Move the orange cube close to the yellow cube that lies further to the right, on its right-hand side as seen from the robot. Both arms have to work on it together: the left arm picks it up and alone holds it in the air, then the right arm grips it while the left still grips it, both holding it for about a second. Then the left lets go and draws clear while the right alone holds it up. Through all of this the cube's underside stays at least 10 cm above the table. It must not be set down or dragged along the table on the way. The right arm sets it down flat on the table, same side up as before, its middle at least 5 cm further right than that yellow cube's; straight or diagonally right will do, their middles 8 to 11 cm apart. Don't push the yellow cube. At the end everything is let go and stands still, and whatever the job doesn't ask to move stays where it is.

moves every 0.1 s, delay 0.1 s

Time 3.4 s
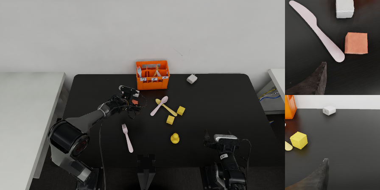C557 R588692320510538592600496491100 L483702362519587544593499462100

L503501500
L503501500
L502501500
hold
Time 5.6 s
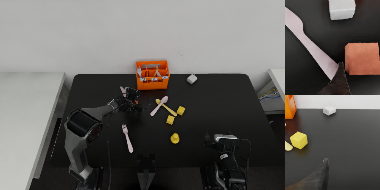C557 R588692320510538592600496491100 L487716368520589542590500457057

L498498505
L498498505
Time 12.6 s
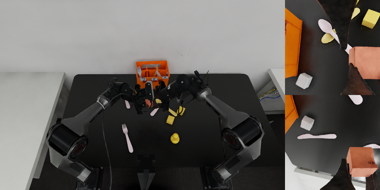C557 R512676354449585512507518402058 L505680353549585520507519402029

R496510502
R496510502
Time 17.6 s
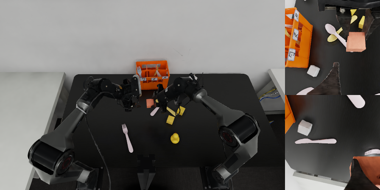C557 R512683355449585512506517402030 L494662349557579524508523403069

R542498505498508501490 L489491492499499497500
R543499504498510502490 L491494493
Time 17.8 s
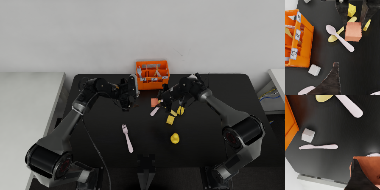C557 R519683356450585513502517401030 L492660348558578524509524403069

R544501502497512502490 L492495494
R544502501497513502490 L493496495499500498500
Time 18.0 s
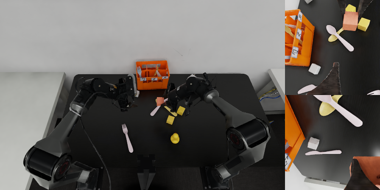C557 R526683357450585516495515401030 L491659348559577525510524403069

R530500501498509502490 L495497496
R530501501497510502490 L496497496
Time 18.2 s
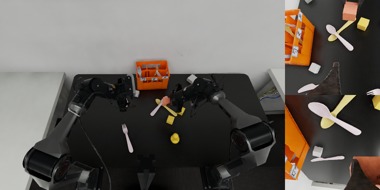C557 R533684357451585517487513402030 L490658348559577525509524403069

R534503501497512502490 L497498496
R538505501496514502490 L497499496
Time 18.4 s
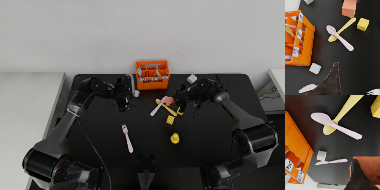C557 R538684357451585519481511402030 L490658347559577525509524403069

R540507500496515502490 L497499496
R540507501496515503490 L498499497
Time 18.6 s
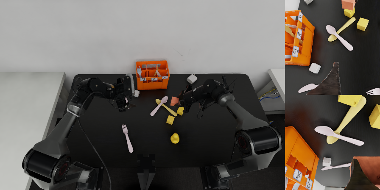C557 R545686357453586521473508404030 L490658347559577525509524403069

R538507501497515503490 L498499497
R538510501497514502490 L498500497
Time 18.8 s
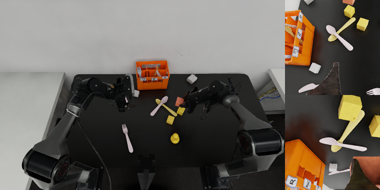C557 R552688357454586522464505407030 L489658347559577525509524403069

R539512501498514502490 L498500497
R541514502498514502490 L499500498
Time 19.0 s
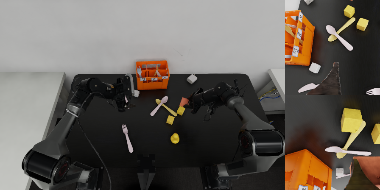C557 R558690357455586524456502410030 L489657347560576525509524403069

R529509502499510502490
R527512502499508501490
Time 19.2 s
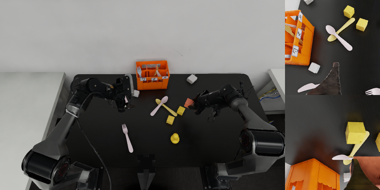C557 R565692357456586526449500414030 L489657347560576524510523403069

R528518502499507501490
R531523502499507501490
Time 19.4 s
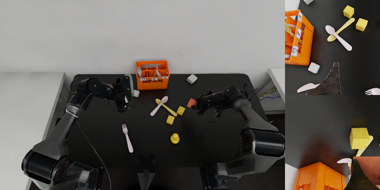C557 R569694358457586528445500416030 L489657346560576524510523403069

R526521502499505501490
R519519502499503501490
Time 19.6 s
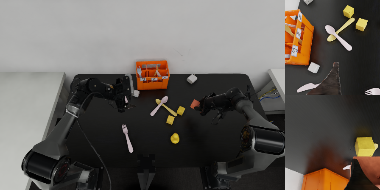C557 R574697358458586529442499419030 L489657346560576524510523403069

R514518502
R511518502
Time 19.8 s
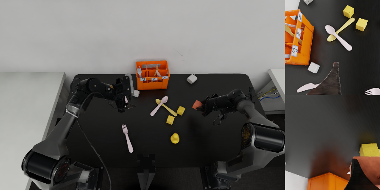C557 R577700358458586530440499420030 L489657346560576524510523403069

R509516502
R507514501
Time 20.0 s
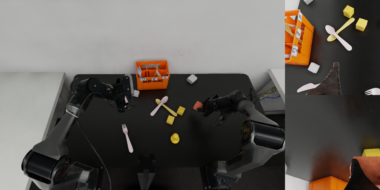C557 R579702358458586529440498420030 L489657346560576524510523403069

R506512501
R506510501
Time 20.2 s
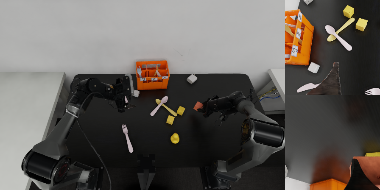C557 R580704359458586529440498420030 L489657346560576524510523403069

R506510501
R505510500
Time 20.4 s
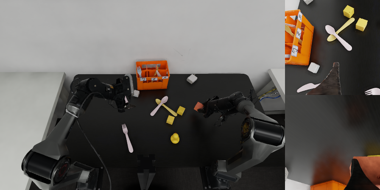C557 R581706359458586529440498420030 L489657346560576524510523403069

R504509500
R503506500
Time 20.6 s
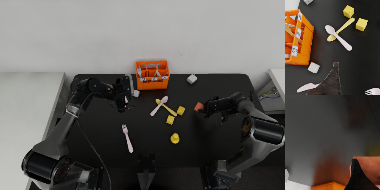C557 R582707359458586529440498420030 L489657346560576524510523403069

R502504500
R501503500
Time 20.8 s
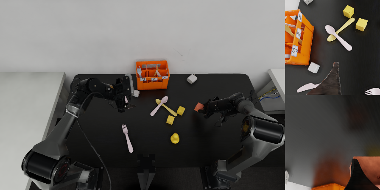C557 R582708359458586529440498420030 L489657346560576524510523403069

R501503500
R501502500
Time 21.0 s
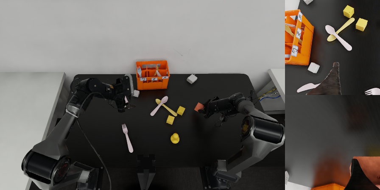C557 R582708359458586529440498420030 L489657346560576524510523403069

hold
hold
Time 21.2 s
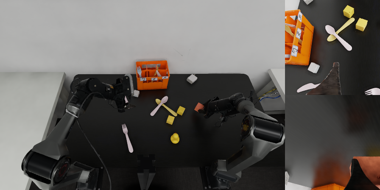C557 R582708359458586529440498420030 L489657346560576524510523403069

hold
hold
